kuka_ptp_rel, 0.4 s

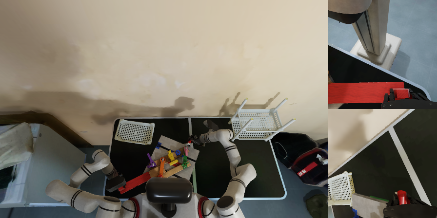R joints 41 92 -97 -61 -107 -75 214, 436 -164 102, 21 47 -86, -34 -79 -51, 21. L joints -18 -63 113 113 90 95 292, 128 280 132, -30 -15 -94, -44 90 0, 35. Camera -12 21 1329, 50 0 -87, 0 -100 0

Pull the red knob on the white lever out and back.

R: GRIP(0.0)
L: PTP_REL {A1 -3.27, A2 -2.11, A3 1.14, A4 -0.32, A5 0.26, A6 0.57, A7 -3.27}
L: GRIP(0.0)
